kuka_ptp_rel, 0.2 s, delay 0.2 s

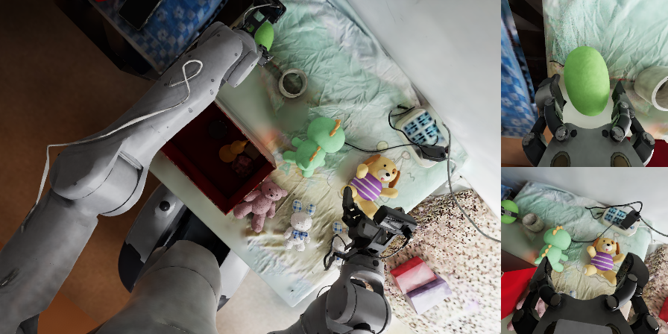R joints -89 -78 93 -126 -76 -3 63, 458 -241 196, 80 13 -58, 15 -99 -1, 121. L joints 22 -86 -37 -24 41 5 -50, 632 181 38, 38 -5 -92, -16 -99 -2, 88. Camera 462 99 810, -15 -10 -98, 52 -85 1

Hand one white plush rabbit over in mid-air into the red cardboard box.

R: PTP_REL {A1 -0.11, A2 0.47, A3 0.04, A4 -1.39, A5 0.99, A6 -0.06, A7 5.06}
L: PTP_REL {A1 1.28, A2 3.64, A3 -0.59, A4 -8.73, A5 -0.60, A6 2.43, A7 -4.67}
L: GRIP(87.7)
